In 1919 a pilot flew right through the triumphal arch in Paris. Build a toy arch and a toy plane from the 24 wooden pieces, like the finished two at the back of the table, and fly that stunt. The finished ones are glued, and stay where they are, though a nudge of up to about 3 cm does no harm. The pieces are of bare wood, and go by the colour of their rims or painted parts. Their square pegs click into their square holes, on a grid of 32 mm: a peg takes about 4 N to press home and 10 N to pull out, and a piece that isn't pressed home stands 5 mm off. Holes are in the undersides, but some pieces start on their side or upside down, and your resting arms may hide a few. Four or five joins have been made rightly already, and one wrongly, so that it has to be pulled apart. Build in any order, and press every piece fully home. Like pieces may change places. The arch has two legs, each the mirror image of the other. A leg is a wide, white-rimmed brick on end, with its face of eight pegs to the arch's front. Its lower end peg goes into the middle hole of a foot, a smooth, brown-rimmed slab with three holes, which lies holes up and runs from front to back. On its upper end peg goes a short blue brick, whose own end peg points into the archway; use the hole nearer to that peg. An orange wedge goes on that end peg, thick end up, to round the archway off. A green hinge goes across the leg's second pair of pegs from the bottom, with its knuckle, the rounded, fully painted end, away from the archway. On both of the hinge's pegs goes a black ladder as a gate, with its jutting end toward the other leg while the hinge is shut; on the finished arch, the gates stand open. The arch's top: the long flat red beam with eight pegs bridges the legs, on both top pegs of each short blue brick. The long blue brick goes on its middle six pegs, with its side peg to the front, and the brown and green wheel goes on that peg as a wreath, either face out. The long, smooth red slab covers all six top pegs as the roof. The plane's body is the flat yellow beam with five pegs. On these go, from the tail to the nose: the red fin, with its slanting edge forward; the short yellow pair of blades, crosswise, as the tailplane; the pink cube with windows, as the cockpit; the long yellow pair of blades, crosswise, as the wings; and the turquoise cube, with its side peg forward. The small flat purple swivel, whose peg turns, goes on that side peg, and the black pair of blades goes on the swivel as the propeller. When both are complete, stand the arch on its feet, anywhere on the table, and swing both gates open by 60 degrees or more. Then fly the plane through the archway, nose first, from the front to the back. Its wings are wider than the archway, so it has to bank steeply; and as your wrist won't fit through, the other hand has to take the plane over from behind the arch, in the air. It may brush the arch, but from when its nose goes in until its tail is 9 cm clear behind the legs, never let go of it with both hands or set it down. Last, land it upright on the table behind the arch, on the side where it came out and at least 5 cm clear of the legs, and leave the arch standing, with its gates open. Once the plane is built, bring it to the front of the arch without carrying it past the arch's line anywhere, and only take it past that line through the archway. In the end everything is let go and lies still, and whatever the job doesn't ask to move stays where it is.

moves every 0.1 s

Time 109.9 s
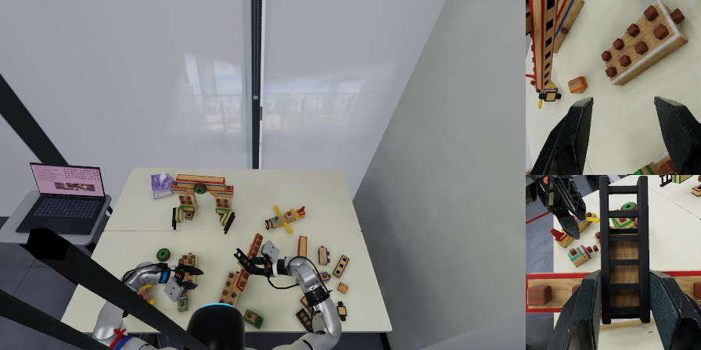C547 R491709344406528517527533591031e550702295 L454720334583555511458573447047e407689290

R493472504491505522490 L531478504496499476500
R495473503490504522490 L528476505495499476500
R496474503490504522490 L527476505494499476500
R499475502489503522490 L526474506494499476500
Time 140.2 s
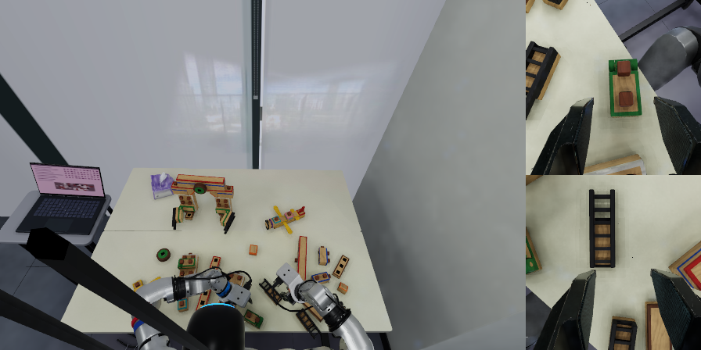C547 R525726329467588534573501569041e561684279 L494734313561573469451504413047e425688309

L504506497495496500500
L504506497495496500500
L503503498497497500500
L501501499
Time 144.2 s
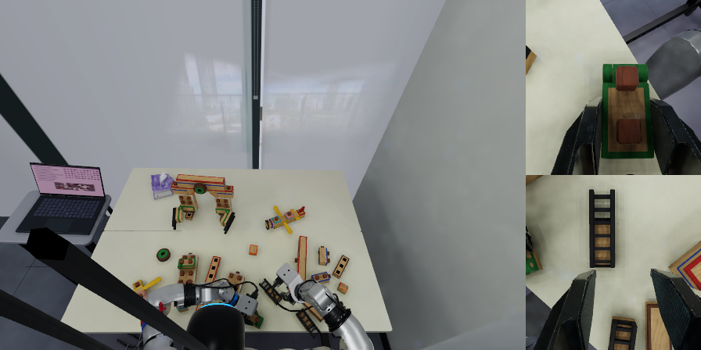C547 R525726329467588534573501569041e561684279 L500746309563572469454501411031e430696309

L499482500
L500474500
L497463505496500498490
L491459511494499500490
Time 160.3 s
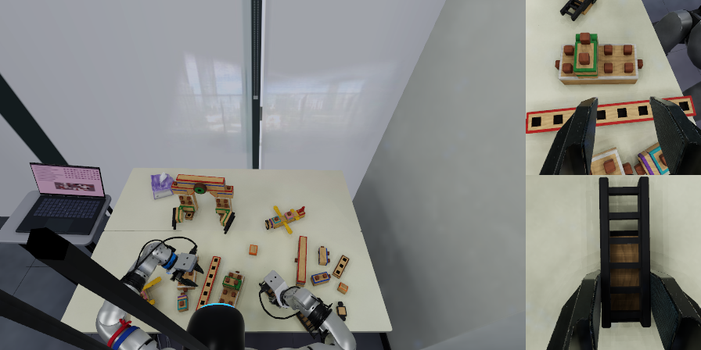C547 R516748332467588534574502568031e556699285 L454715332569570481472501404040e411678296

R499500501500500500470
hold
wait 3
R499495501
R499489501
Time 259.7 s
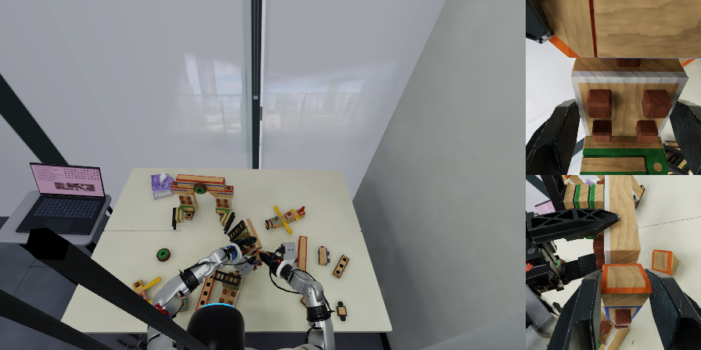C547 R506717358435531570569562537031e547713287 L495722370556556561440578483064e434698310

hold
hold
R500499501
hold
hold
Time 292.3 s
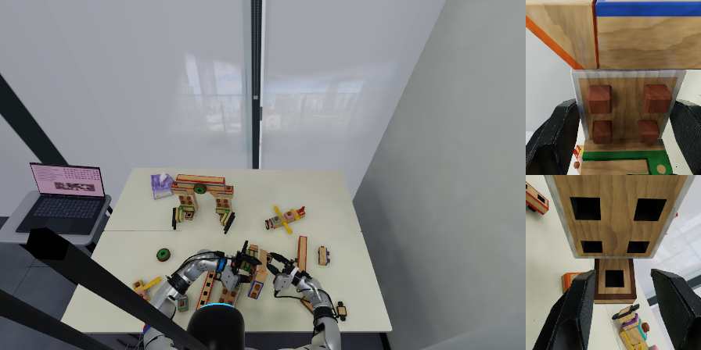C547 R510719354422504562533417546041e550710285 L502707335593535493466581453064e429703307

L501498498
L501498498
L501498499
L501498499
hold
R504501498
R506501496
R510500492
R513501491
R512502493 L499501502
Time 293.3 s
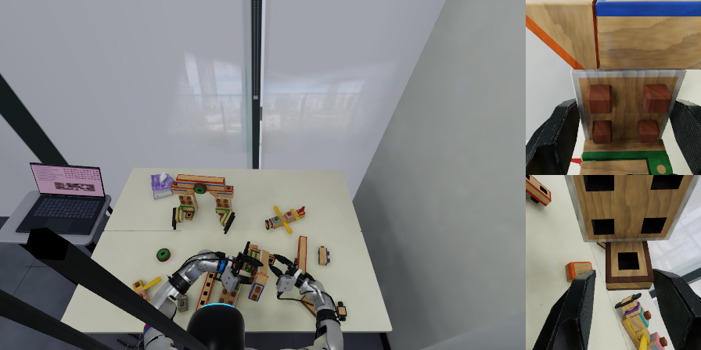C547 R513720354423506564533418547041e551710284 L503706333594532490467583455064e430703307

R507496492 L497505505499497502490
R503494490502497501500 L496507508499495502490
R504493490502498501500 L497507506499496502490
R504493490503497501500 L497505504
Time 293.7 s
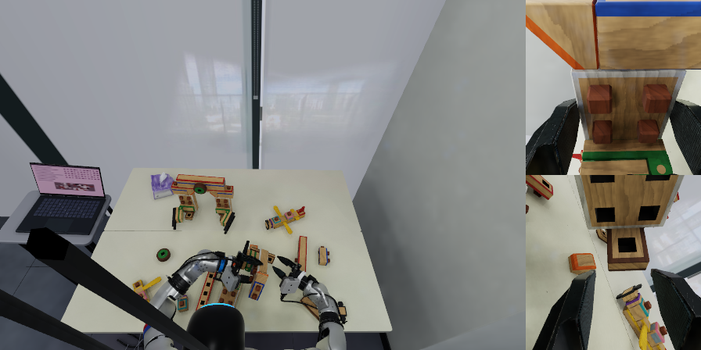C547 R517721352425508565534419548041e552709282 L503706334594533492467583454064e429703307

R503492490503497501500 L499503501
R502492491503497501500 L499502500
R501493493503498500500
R497492494504497501500
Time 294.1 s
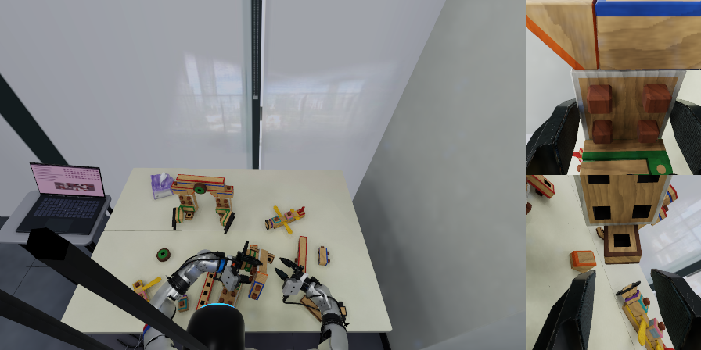C547 R518721351425508565534419548041e553709281 L503707335594533493467582454064e429703306

R496492495504497501500
R496494495503497501500
R497495495503497500500
R496495495503497500500
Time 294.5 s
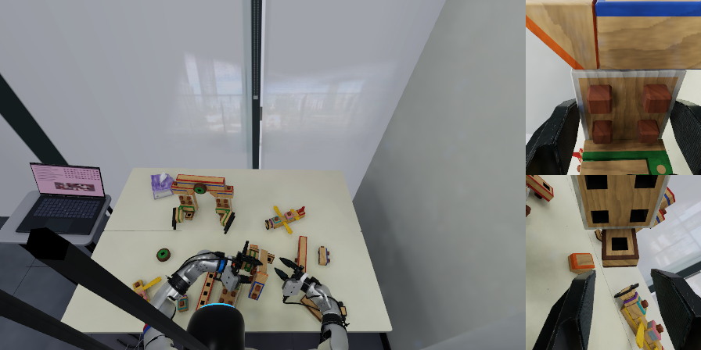C547 R518720350424506565534419547041e553709281 L503707334594533493467582454064e429703306

R497495496502497500500
R498497497
R499499499
hold
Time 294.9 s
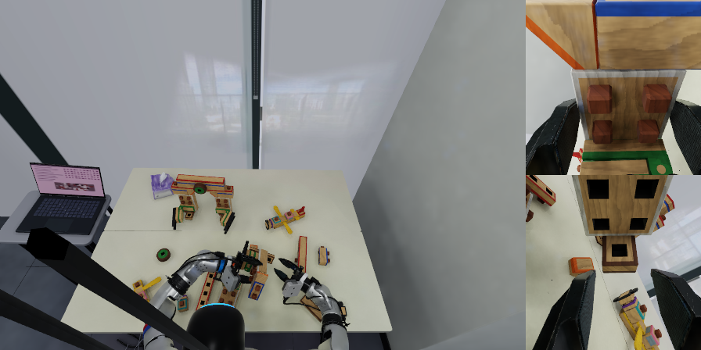C547 R518719349423505563532418547041e553709281 L503707334594533493467582454064e429703306

hold
hold
hold
L497494505497496496490
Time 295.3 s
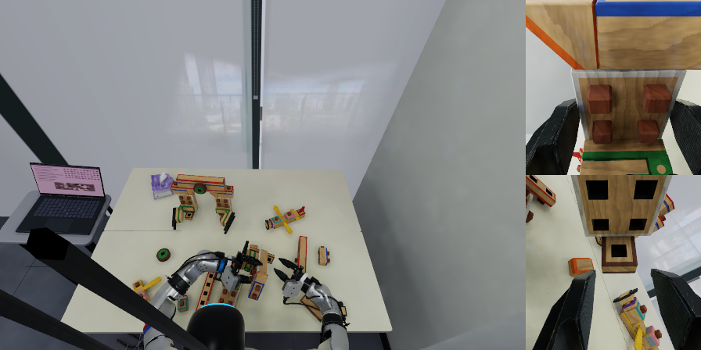C547 R518719349423505563533418547041e553708281 L503707335594533493467582453064e429703306

L493487510493492491490
L489481516490489486490
L487477518490487483490
L483478520490486483490
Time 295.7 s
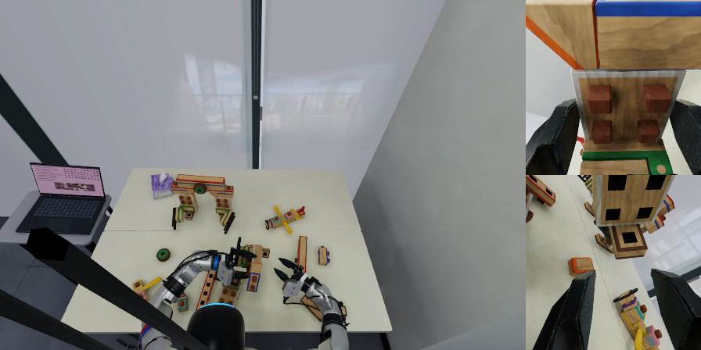C547 R518719349423505563533418547041e553708281 L499702340598520503485580441064e426705304

L480479521489486484490
L479479520490486484490
L478480520490486484490
L474482520490486484490
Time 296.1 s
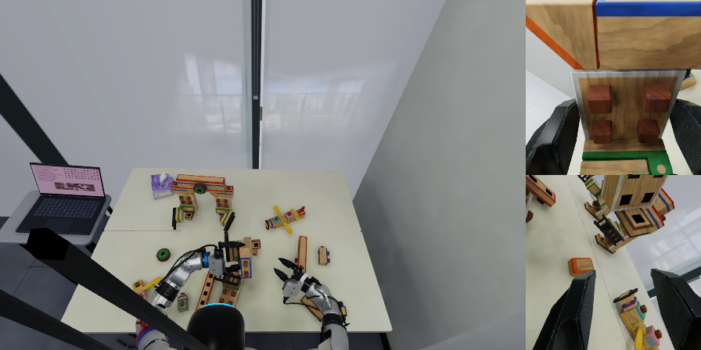C547 R518719349423505563533418547041e553709281 L491697347598505519510572431063e423707300

L472483521490486484490
L469485520491485484490
L468486520491485484490
L465488518491485485490
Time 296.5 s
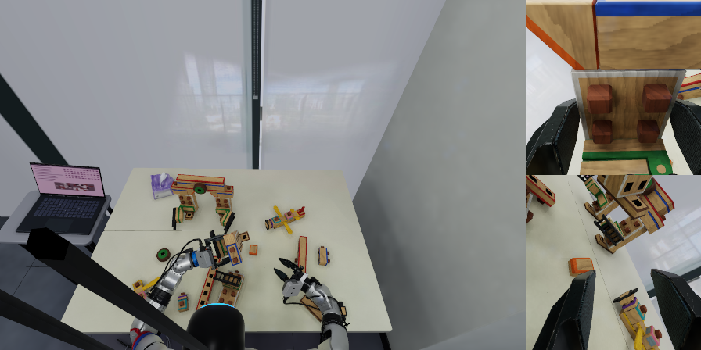C547 R518719349423505563533418547041e553709281 L480694355592492537534559427063e419708296

L464489518491485485490
L461491516491484486490
L461491516491484486490
L459493514492484487490
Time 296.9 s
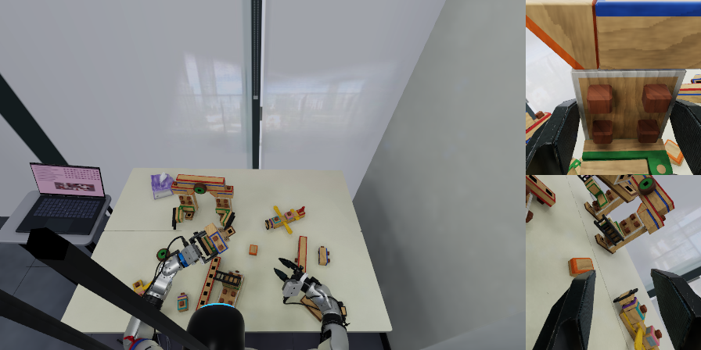C547 R518719349423505563533418547041e553709281 L467693361581485557557543430063e416709291

L458494512492485487490
L471495507495490491490
L471495506495490491490
L467497505495488491490
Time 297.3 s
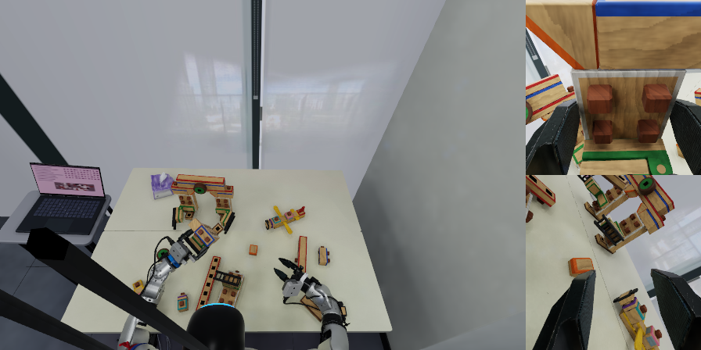C547 R518719349423505563533418547041e553709281 L455693364569482570571529437063e413710287

L470499504495489493490
L469498503496489492490
L466498502495489491490
L469499502496490493490
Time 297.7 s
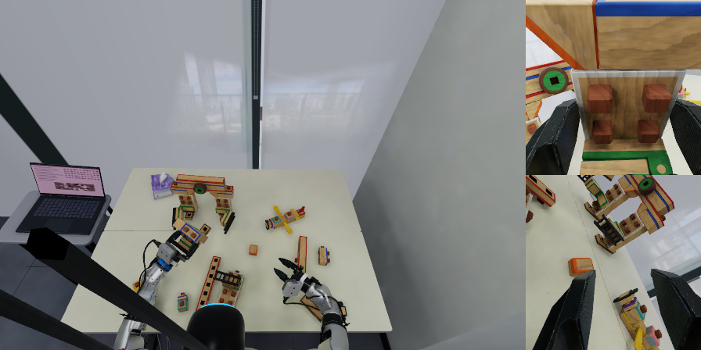C547 R518719349423505563533418547041e553709281 L443695366556482581582517446063e411710283

L468499500495489493490
L465500499495488493490
L468500498495489494490
L467499497496489494490
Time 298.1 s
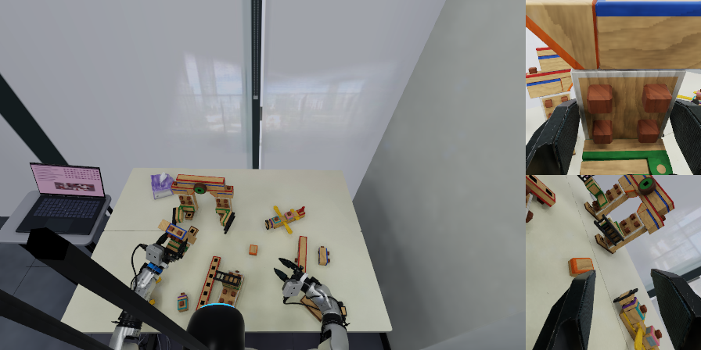C547 R518719349423505563533418547041e553709281 L432697366543485589590506457063e409709278

L465500495495489493490
L467500495495489494490
L467500493495489494490
L465500491495488494490
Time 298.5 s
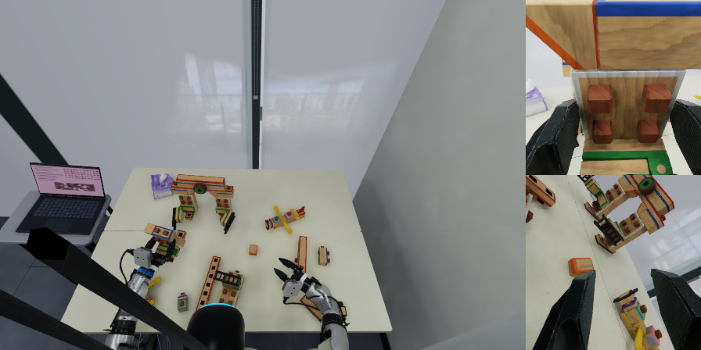C547 R518719349423505563533418547041e553709281 L420700364529490595596496471063e407708274

L467500492495489495490
L468499490495489496490
L466500487494488496490
L469500487495489496490
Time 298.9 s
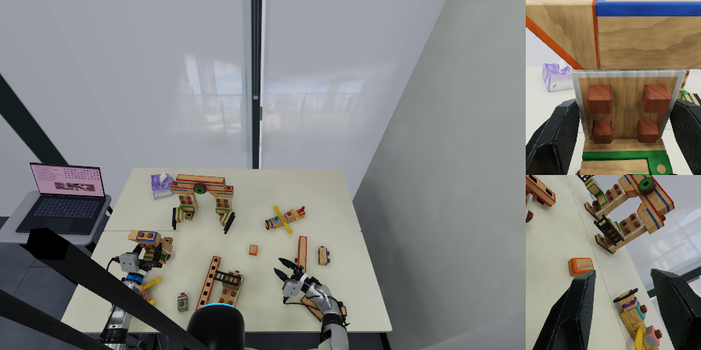C547 R518719349423505563533418547041e553709281 L409702361515497599598489484063e406706269

L469498486494489496490
L468498483494488496490
L471499485494490497490e498495487
L472498482493489497490
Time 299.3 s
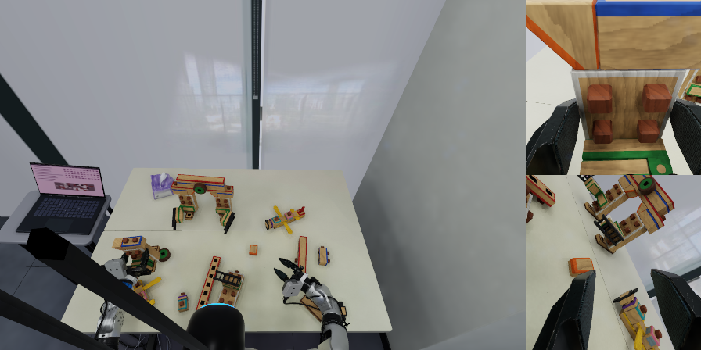C547 R518719349423505563533418547041e553709281 L397705355499508600598482502063e404704263

L470498479492488498490
L475499481492490499490
L477496479492490499490
L476496475489489500490
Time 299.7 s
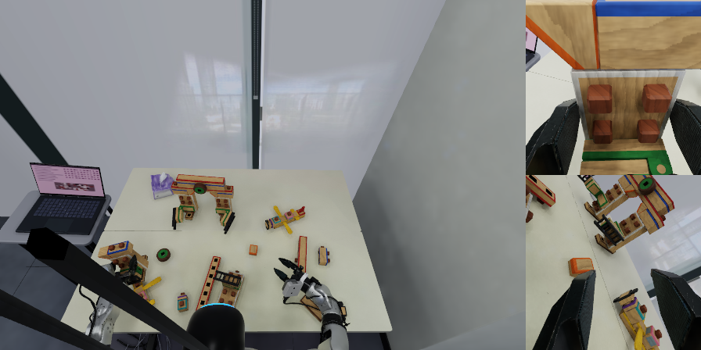C547 R518719349423505563533418547041e553709281 L389706348488518598597480516063e404701258

L482497479491492500490
L486495479490492501490
L487496476488492502490
L490498480489494502490
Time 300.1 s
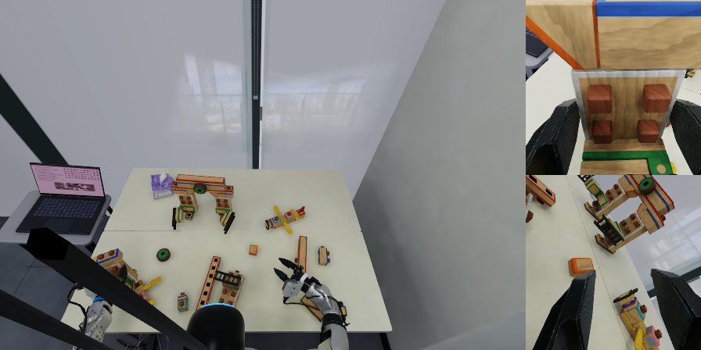C547 R518719349423505563533418547041e553709281 L382708338475535590594484532063e403696253

L494497481490495503490
L496498482489496504490
L497500481488496504490
L498501485490497503490
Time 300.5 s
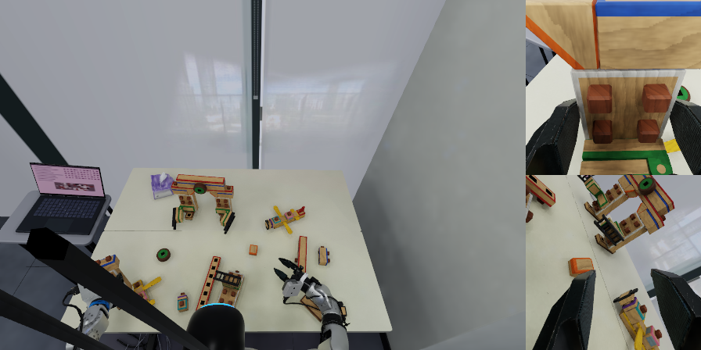C547 R518719349423505563533418547041e553709281 L381709332470546584592491538063e403693250

L499502488492498503490
L499504491493499503490
L499504492494499503490e500501500
L499504493494499503490e500503501
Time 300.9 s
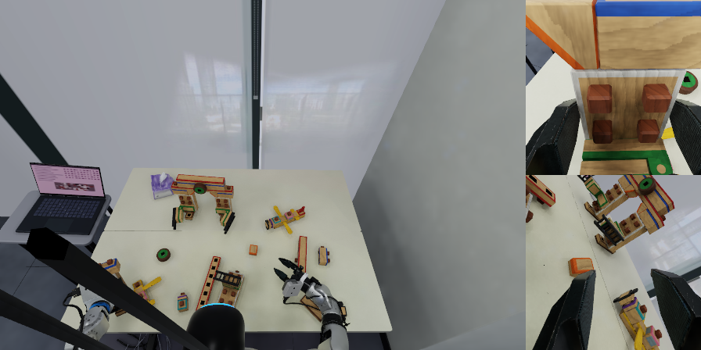C547 R518719349423505563533418547041e553709281 L382710329468551580592496539063e403692250

L499505492494499503490
L498506490493498503490
L498504493495499502490
L497502496
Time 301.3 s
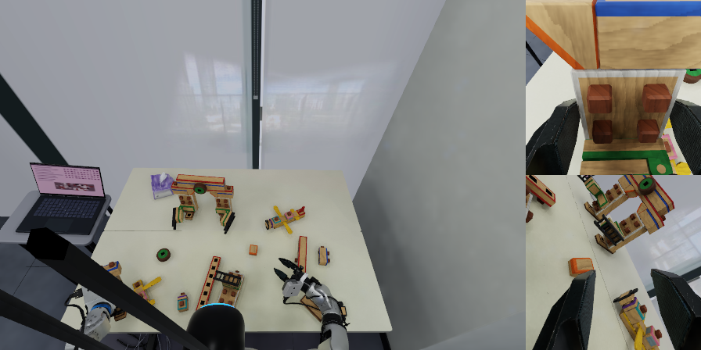C547 R518719349423505563533418547041e553709281 L382711327467555577592500540063e403693250

L497501498
L496500499
L496500499
L496500499
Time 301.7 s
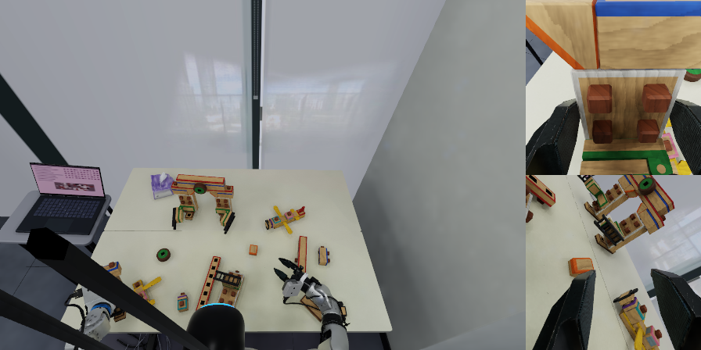C547 R518719349423505563533418547041e553709281 L382712326467556576592501540063e403693250

L497500499
L498499499
hold
hold
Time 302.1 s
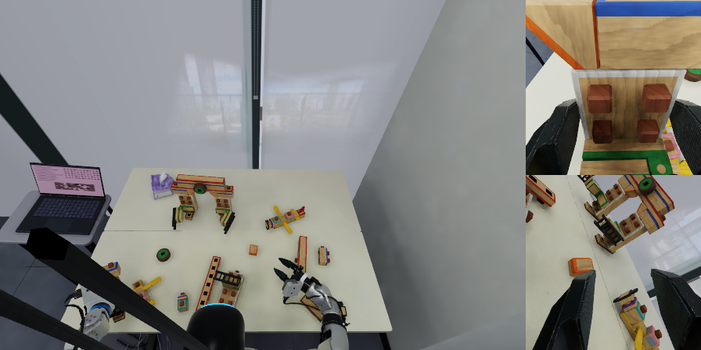C547 R518719349423505563533418547041e553708281 L381712326466556576592501540063e403692250

hold
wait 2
R511492504500506503500 L505489500499501502490
R522485508500512507500 L510478500497503504490
R533479511499517510500 L516476498495505509490
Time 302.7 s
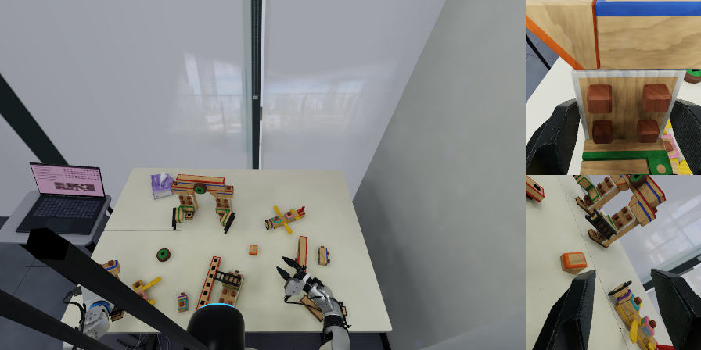C547 R522717351428503569540420545041e554708279 L383707326465556575592507538063e403690250

R538477512500518511500 L517480496494506513490
R529482509500514508500 L512489495496504511490
R530483508500514508500 L509491495498502513490
R534482507500515508500 L506493494498501516490
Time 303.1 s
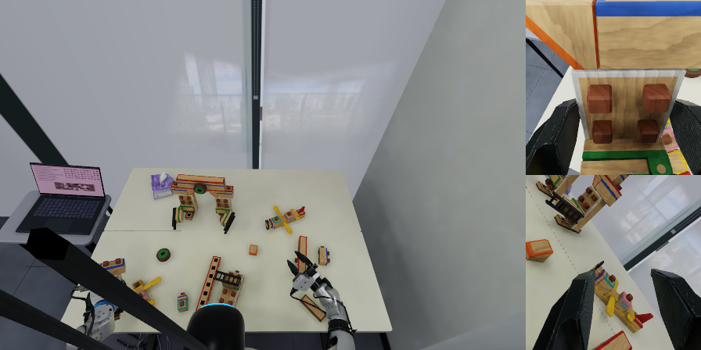C547 R532712354441497581555425537041e556706276 L387702325460553575592523533063e402688251

R530485505500513507500 L505495494498500513490
R532484504500513508500 L510499495502500513490
R535483503499515509500 L515501497506500513490
R532485503499513508500 L516503498506501511490
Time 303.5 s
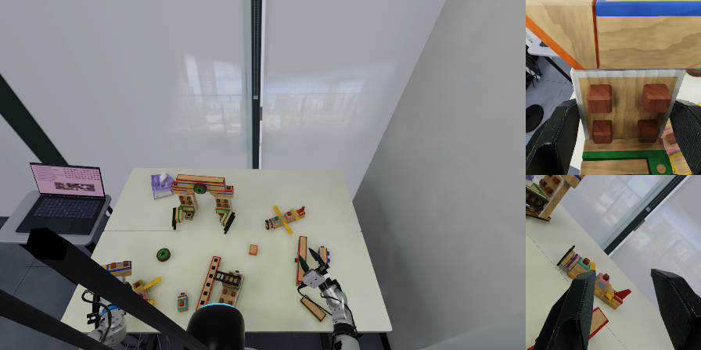C547 R542708355453493588566431529041e557704273 L390701324454545576588535533063e403689249

R529485502500512507500 L522506505508502504490
R530485500500512508500 L528510511510503497490
R533486499499513508500 L533513514510505494490
R533485498499514509500 L535512516509506492490
